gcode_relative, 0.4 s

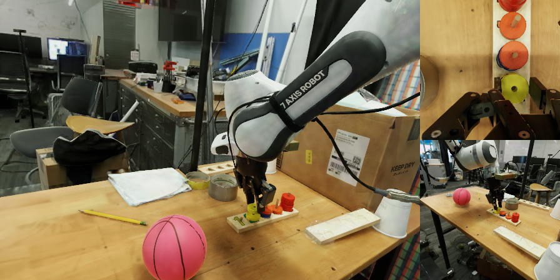R 573 -33 52, 0 -31 -95, -100 1 0, 35. Camera 143 413 406, 80 -52 -30, -52 -85 10

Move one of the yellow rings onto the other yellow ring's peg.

G91 G1 X0.1 Y-0.2 Z-4.1 A0.0 B0.0 C0.0 S25.3
